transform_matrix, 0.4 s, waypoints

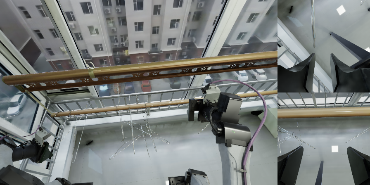R 271 -348 306, 82 2 -57, 2 -100 -1, 87. L 177 433 116, 42 -36 -83, -55 -83 8, 30. Camera -41 -64 859, 63 -1 -78, -5 -100 -3
right matrix: 0.571 0.024 0.821 0.271 0.008 -1.000 0.023 -0.348 0.821 -0.006 -0.571 0.306; gripper: 0.087
left matrix: 0.721 -0.549 0.423 0.177 -0.421 -0.832 -0.362 0.433 0.551 0.083 -0.831 0.116; gripper: 0.030

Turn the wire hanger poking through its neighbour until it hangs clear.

left matrix: 0.711 -0.530 0.463 0.200 -0.433 -0.848 -0.306 0.434 0.554 0.017 -0.832 0.095
